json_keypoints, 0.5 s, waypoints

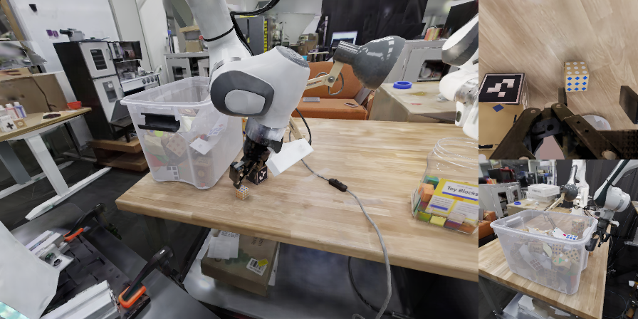R 479 -132 78, 5 37 -93, -98 18 2, 59. Camera 69 -414 425, 71 51 -49, 56 -83 -5
{"arm": {"points": [473.0, -176.7, 188.9, 518.2, -139.5, 76.9, 440.1, -125.2, 78.3]}}

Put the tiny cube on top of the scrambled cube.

{"arm": {"points": [479.3, -181.0, 181.2, 526.2, -143.6, 69.9, 448.0, -129.2, 70.2]}}
